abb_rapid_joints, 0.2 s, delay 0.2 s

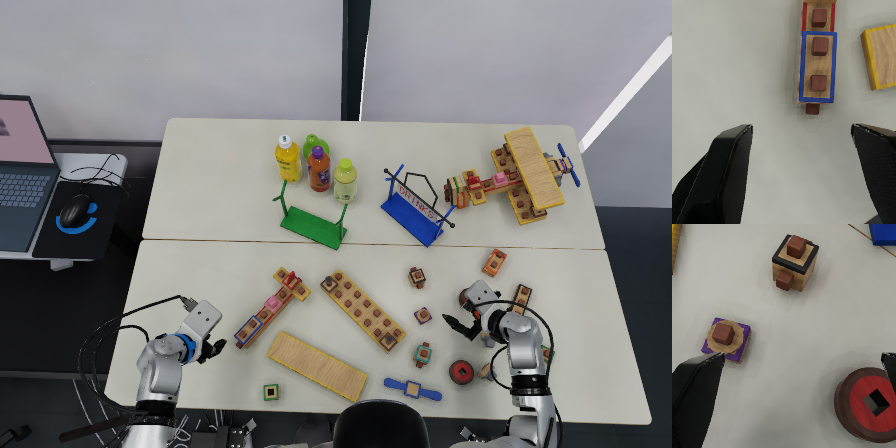R joints -26 -47 2 6 16 36 55, 326 -205 78, 54 53 -65, 70 -71 -1, 82. L joints 45 95 50 -5 -55 38 -49, 236 313 145, 43 -26 -87, -59 -81 -5, 48. Camera 41 49 1048, 44 2 -90, 2 -100 -2
T_ROB_R: MoveAbsJ [-26.2,-47.0,2.1,5.7,15.7,36.3,55.5], vmax, fine, tool0;
T_ROB_R: g_MoveTo 81.6;
T_ROB_L: MoveAbsJ [44.6,94.9,50.2,-4.9,-54.7,37.7,-49.1], vmax, fine, tool0;
T_ROB_L: g_MoveTo 48.1;

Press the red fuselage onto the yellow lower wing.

T_ROB_R: g_MoveTo 81.4;
T_ROB_L: MoveAbsJ [21.7,88.7,32.6,-6.7,-45.2,46.1,-52.6], vmax, fine, tool0;
T_ROB_L: g_MoveTo 49.3;
